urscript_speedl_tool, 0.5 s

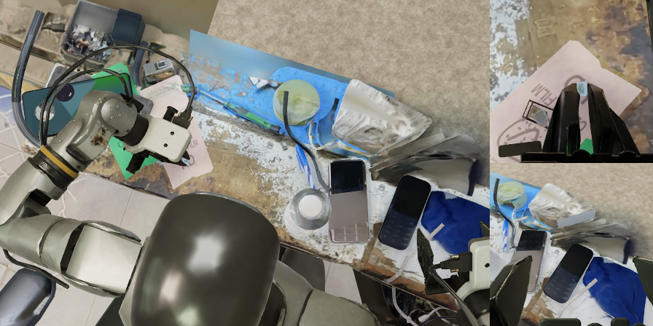R 277 815 59, -11 57 81, 99 2 12, 82. L -101 966 189, 58 77 -26, -40 -1 -92, 7. Camera 983, 0 98 19, 100 0 0

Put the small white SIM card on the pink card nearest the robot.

speedl(in_tool([0.000, 0.000, 0.000, 0.00, 0.00, 0.00]), a=5) # right
rq_move(0) # right
speedl(in_tool([0.001, 0.002, 0.001, 0.00, 0.00, -0.01]), a=5) # left
rq_move(255) # left
